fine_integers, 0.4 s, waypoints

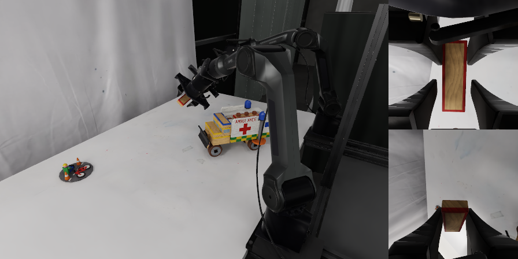R 483 -42 175, 55 48 -69, -71 -17 -68, 31. L 479 6 166, 70 -27 -66, -71 -18 -68, 48. Camera -47 715 497, 50 -73 -47, -83 -56 0
48274,-4243,17495,-19322,13250,-2482,3103,47930,618,16648,-19035,17864,-10986,4818

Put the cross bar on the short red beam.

48255,-4246,17542,-19324,13248,-2490,23,47992,607,16760,-18955,17971,-10964,0
